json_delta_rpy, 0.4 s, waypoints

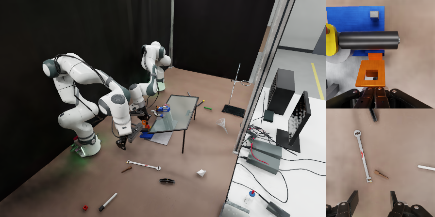R 394 -538 282, -4 5 -100, 3 -100 -6, 57. L 257 -131 88, 25 5 -97, -95 -15 -25, 1. Camera 954 -1103 1122, -39 70 -60, 88 48 0

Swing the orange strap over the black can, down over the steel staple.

{"right": {"position": {"x": -0.1, "y": 0.0, "z": 0.1}, "rotation": {"roll": -0.5, "pitch": -0.2, "yaw": 0.4}}, "left": {"position": {"x": -0.5, "y": 2.6, "z": 1.9}, "rotation": {"roll": 0.0, "pitch": -0.1, "yaw": -0.1}}}
